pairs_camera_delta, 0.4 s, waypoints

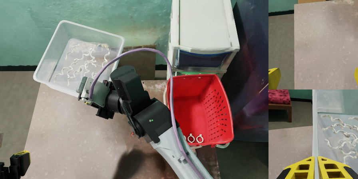R -131 21 578, -81 -11 58, 28 -93 21, 3. L -361 182 553, 4 -24 97, 100 6 -2, 94. Camera 864, 1 -46 -89

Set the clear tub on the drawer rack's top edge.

R: position x=+55 y=-39 z=-71 rotation rx=+3.0 ry=+3.1 rz=+9.4 grip=-3 | L: position x=+0 y=+0 z=+0 rotation rx=+0.1 ry=-0.1 rz=+0.0 grip=+1
